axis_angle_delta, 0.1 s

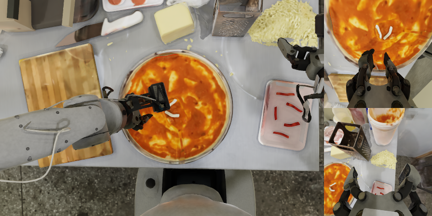R 456 -237 224, 80 13 -58, 14 -99 -3, 121. L 293 141 73, 9 -36 -93, -96 -27 1, 25. Camera 302 11 833, -1 11 -99, 0 -99 -11

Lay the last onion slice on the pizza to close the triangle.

left position: -0.6 3.3 0.1; rotation: -0.07 -0.07 -0.99 7.0; gripper: 2.6
